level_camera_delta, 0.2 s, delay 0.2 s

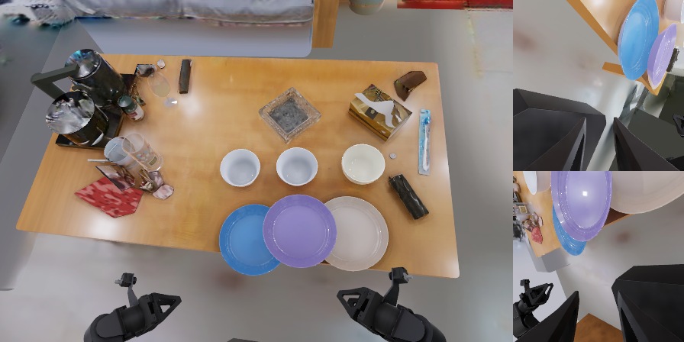R 114 772 1, -61 70 36, 60 71 -37, 38. L -298 819 -6, 62 71 33, 63 -70 33, 27. Base. Camera 932, -10 92 38, 99 11 0

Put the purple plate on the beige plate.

R500500500500500500499 L500500500500500500499 B519492500
